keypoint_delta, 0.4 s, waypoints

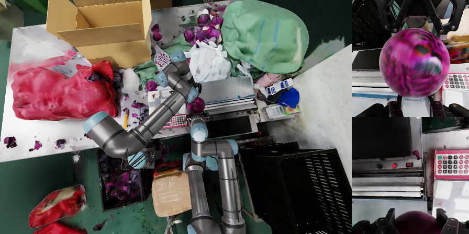R 131 902 226, 10 85 52, -99 15 -5, 71. L 116 898 330, 36 84 -42, -93 29 -22, 40. Camera 1198, -1 98 22, 100 1 0

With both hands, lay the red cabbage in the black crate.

R487496469502498498510498506 L503495467498500502490500490
